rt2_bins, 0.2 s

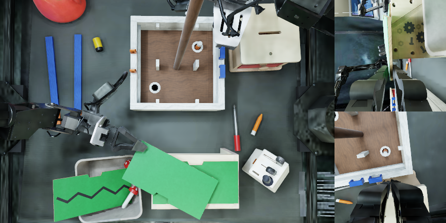R 202 -132 177, 1 0 -100, 98 -18 1, 0. L -67 44 134, -29 -95 -9, 3 8 -100, 5. Camera -2 3 701, 3 -3 -100, 0 -100 3

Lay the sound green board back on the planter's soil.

0 128 128 128 128 128 128 255 132 132 146 120 130 130 255
